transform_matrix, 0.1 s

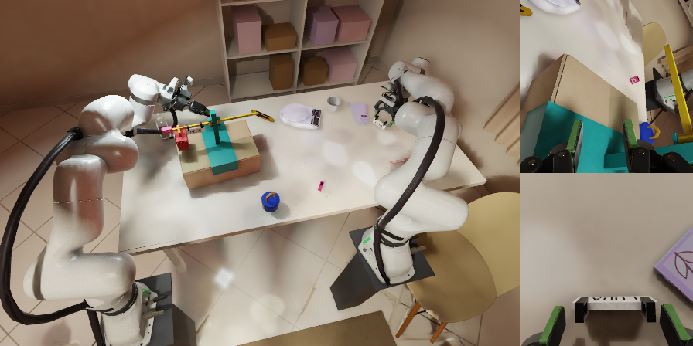R 619 -801 23, -19 39 -90, 91 42 -1, 85. L 668 83 223, -30 -86 -41, -65 -13 75, 38. Camera -306 84 1084, 57 -13 -81, -23 -97 0
right matrix: -0.371 0.909 -0.190 0.619 0.823 0.417 0.385 -0.801 0.429 -0.014 -0.903 0.023; gripper: 0.085
left matrix: 0.698 -0.648 -0.303 0.668 -0.496 -0.133 -0.858 0.083 0.516 0.749 -0.415 0.223; gripper: 0.038

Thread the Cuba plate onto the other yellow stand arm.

right matrix: -0.374 0.911 -0.176 0.621 0.830 0.413 0.374 -0.800 0.413 -0.006 -0.911 0.012
left matrix: 0.698 -0.649 -0.303 0.668 -0.496 -0.132 -0.858 0.083 0.517 0.749 -0.414 0.223
